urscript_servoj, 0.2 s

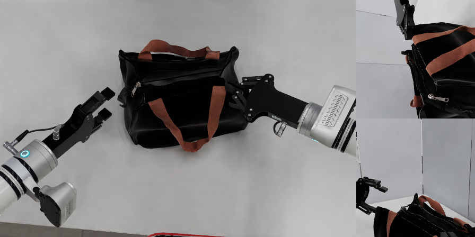R joints 15 115 -82 -63 -80 -69 84, 401 -42 185, 40 89 -21, 91 -41 0, 4. L joints 25 -116 87 103 89 54 -13, 346 184 180, 76 -56 -34, -30 17 -94, 59. Camera 104 30 1000, 27 2 -96, 9 -100 0
servoj([0.2640, 2.0120, -1.4227, -1.1022, -1.4014, -1.2123, 1.4600]) # right
rq_move(238) # right
servoj([0.4426, -2.0191, 1.5203, 1.7890, 1.5495, 0.9363, -0.2256]) # left
rq_move(0) # left

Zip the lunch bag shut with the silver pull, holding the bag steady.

servoj([0.2596, 2.0033, -1.4381, -1.0913, -1.4313, -1.2000, 1.4592]) # right
rq_move(242) # right
servoj([0.4016, -2.0730, 1.5734, 1.7966, 1.6550, 0.8735, -0.2850]) # left
